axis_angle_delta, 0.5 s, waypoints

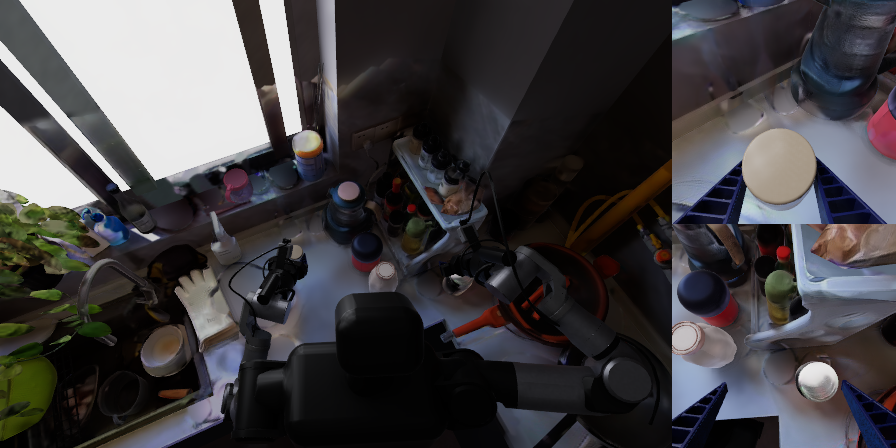R 349 -309 311, 57 17 -81, 30 -95 1, 103. L 458 174 159, 83 -25 -50, -29 -96 0, 54. Camera -88 41 1352, 48 0 -88, -5 -100 -2

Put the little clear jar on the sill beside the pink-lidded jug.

left position: 18.1 5.6 6.0; rotation: 0.00 -0.01 1.00 20.1; gripper: 3.1
